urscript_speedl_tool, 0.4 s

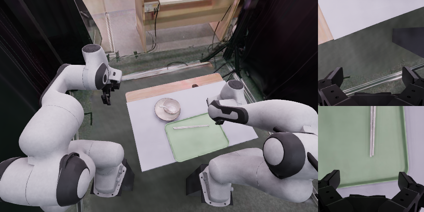R 369 963 487, 1 100 -1, -10 1 99, 85. L -243 804 520, 2 100 -4, -5 -4 -100, 85. Camera 1122, 2 86 50, 100 -2 0

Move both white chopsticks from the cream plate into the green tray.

speedl(in_tool([0.001, 0.000, 0.000, 0.00, 0.00, 0.00]), a=5) # right
rq_move(1) # right
speedl(in_tool([0.000, 0.000, 0.000, 0.00, 0.00, 0.00]), a=5) # left
rq_move(0) # left
